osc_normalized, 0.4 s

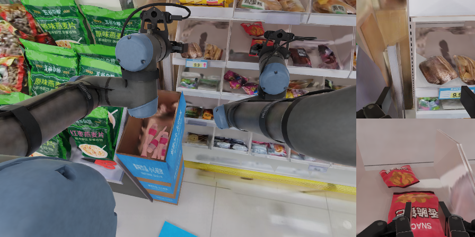R 781 -231 59, 93 -14 -34, -15 -99 0, 35. L 665 133 142, 82 -7 -57, -8 -100 0, 87. Camera 79 -2 609, 52 12 -84, 12 -99 -6

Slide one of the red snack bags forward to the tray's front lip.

[0.015, 0.017, -0.018, 0.000, 0.000, 0.000, 0.20, -0.005, 0.020, 0.006, 0.000, 0.000, 0.000, -0.99]
